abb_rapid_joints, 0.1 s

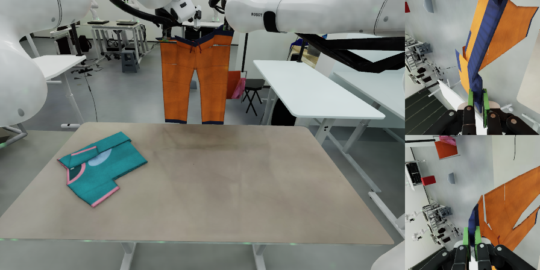R joints -1 22 38 -70 -44 130 139, 751 -92 468, 76 2 -65, -65 5 -76, 12. L joints -34 22 7 -65 31 116 53, 737 142 426, 65 22 -73, -74 -2 -67, 12. Camera -76 6 578, 79 -3 -61, -1 -100 3
T_ROB_R: MoveAbsJ [-1.1,21.7,37.7,-69.9,-44.5,130.2,139.4], vmax, fine, tool0;
T_ROB_R: g_MoveTo 12.1;
T_ROB_L: MoveAbsJ [-34.0,22.0,7.5,-64.5,30.8,115.6,52.5], vmax, fine, tool0;
T_ROB_L: g_MoveTo 11.8;

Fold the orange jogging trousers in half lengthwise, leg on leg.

T_ROB_R: MoveAbsJ [-0.7,22.2,37.6,-69.4,-44.9,129.9,139.5], vmax, fine, tool0;
T_ROB_R: g_MoveTo 0.2;
T_ROB_L: MoveAbsJ [-34.0,22.0,7.5,-64.5,30.7,115.6,52.5], vmax, fine, tool0;
T_ROB_L: g_MoveTo 0.1;
